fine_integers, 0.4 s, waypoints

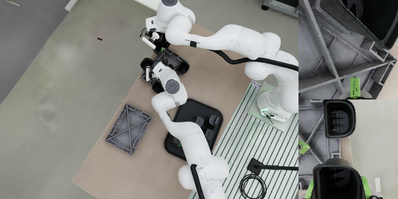R 741 -272 164, 0 20 -98, 99 -13 -2, 62. L 663 -221 59, 36 -48 -80, 49 -64 59, 0. Camera 465 289 1528, 11 -19 -97, -86 -51 0
74115,-27215,16440,-22461,-19713,-2019,6243,66319,-22104,5918,23930,8028,2590,45

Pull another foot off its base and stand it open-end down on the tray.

73218,-26528,19849,-22543,-16092,-2687,2190,65892,-20750,11907,23965,6909,1568,5409
